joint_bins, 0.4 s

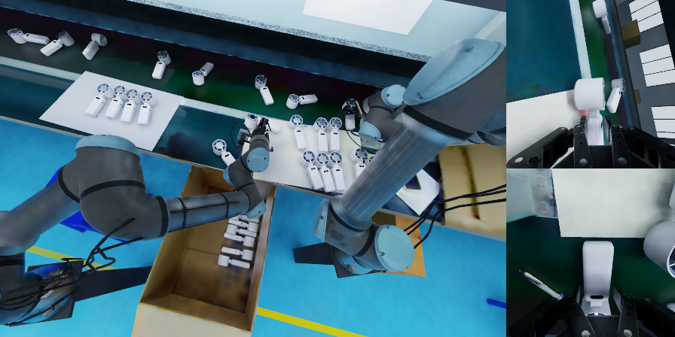R joints 56 -62 121 -177 -81 -17, 610 -704 33, 48 -12 -87, 24 97 0, 58. L joints 16 -24 63 -171 -40 62, 570 -242 41, 85 -20 -48, 41 -32 86, 34. Camera 19 -95 769, 41 -11 -90, -12 -99 6

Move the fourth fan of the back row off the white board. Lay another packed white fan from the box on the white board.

128 109 134 141 128 128 167 120 104 160 131 131 116 100
